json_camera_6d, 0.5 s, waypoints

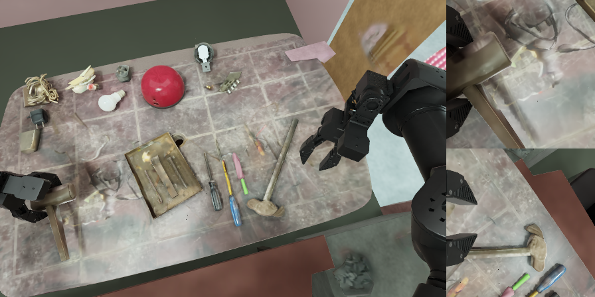R 255 38 683, -13 60 79, -92 -37 14, 42. L -491 145 692, 1 34 94, -20 92 -33, 74. Camera 774, 0 -34 -94
{"right": {"position": [0.255, 0.038, 0.683], "rotation": [-0.372, 0.706, -0.602, -0.920, -0.369, 0.135], "gripper": 0.042}, "left": {"position": [-0.491, 0.145, 0.692], "rotation": [0.981, 0.180, -0.077, -0.196, 0.924, -0.328], "gripper": 0.074}}

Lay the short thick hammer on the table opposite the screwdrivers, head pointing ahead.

{"right": {"position": [0.255, 0.038, 0.683], "rotation": [-0.372, 0.707, -0.602, -0.920, -0.369, 0.135], "gripper": 0.043}, "left": {"position": [-0.506, 0.154, 0.731], "rotation": [0.978, 0.194, -0.074, -0.207, 0.922, -0.327], "gripper": 0.034}}
